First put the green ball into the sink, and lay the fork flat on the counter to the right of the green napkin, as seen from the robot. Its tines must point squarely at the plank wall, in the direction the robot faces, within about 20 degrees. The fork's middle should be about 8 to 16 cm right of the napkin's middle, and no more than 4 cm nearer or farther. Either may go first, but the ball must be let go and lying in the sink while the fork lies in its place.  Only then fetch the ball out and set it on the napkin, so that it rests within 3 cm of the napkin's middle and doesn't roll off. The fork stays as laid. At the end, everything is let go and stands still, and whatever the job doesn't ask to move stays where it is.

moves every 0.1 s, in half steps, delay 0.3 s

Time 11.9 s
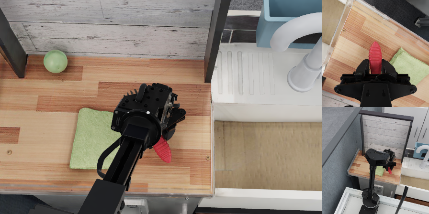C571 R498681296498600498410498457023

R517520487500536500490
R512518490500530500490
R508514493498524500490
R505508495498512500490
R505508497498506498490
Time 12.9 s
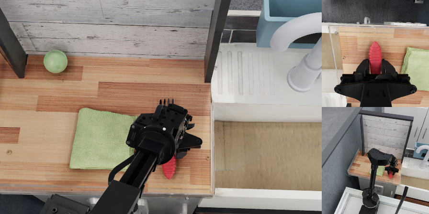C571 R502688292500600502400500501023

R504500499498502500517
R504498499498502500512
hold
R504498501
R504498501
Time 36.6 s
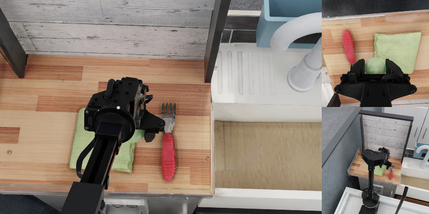C571 R486679298498600499401498510040

R470512496500496500490
R477510495
R485506495
R491510494
R497512493
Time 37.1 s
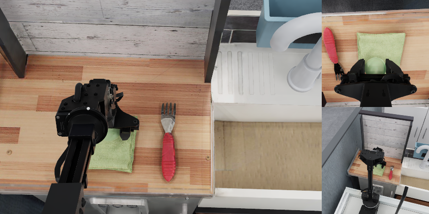C571 R478681299498600502400498507040

R501514494
R501514494
R499512494
R500510492
R501504494
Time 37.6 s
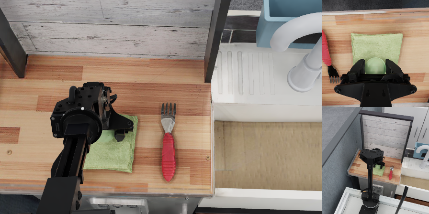C571 R476684299498600502400498507040

R501500494
R501500494
R501500494
R501500494
R501500494
R501500494
R501500496
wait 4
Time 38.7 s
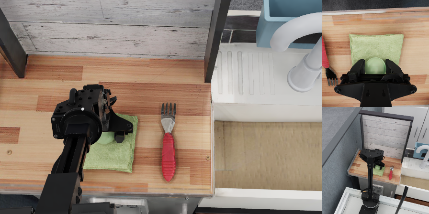C571 R476685299498600502400498507040

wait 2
R500500500500498500514
R500500498500498500510
R500498500500500500507
R501496504
R501496506
R499498506
R499480504
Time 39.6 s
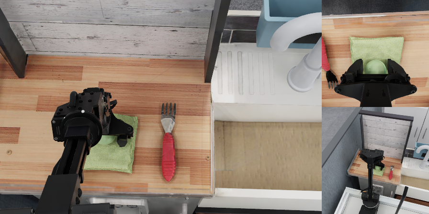C571 R476686298499600501400499507048

R500462500
R501436506
R499414514
R495420532
R493434543
R493454543
R492468537
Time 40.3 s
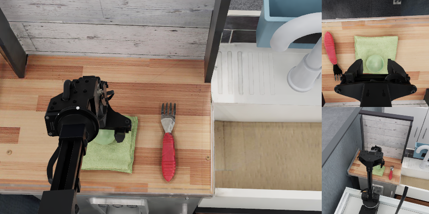C571 R475673299499600498400499507048

R494484519
R496496507
hold
hold
hold
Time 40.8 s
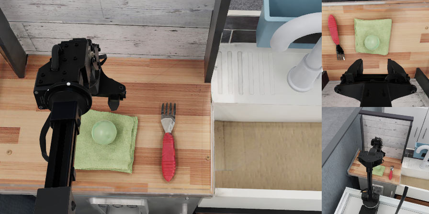C571 R474664306498600502400498506048

hold
hold
hold
hold
hold
hold
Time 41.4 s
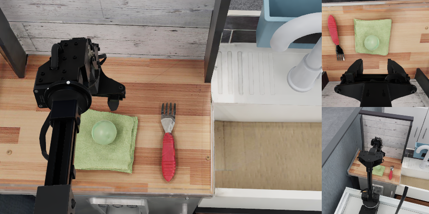C571 R474664306498600501400498507048

hold
hold
hold
hold
hold
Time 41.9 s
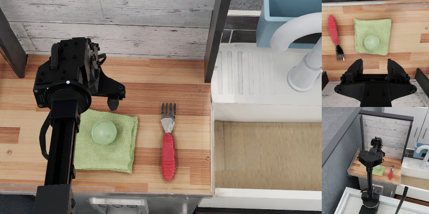C571 R474664306498600501400498507048

done
